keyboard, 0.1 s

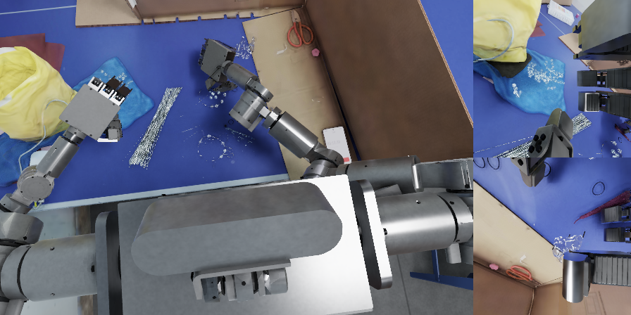R -26 863 458, 51 84 16, 37 -5 -93, 103, tips -60 -37 151, -90 -151 147, -69 -176 144, -5 -90 65. L -348 742 276, -16 97 19, 13 -17 98, 22, tips -57 92 119, -57 117 115, -34 140 123, -11 105 32. Camera 910, 0 99 17, 100 0 0

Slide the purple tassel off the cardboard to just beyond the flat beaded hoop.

R> a1 q1 z2 L> z2
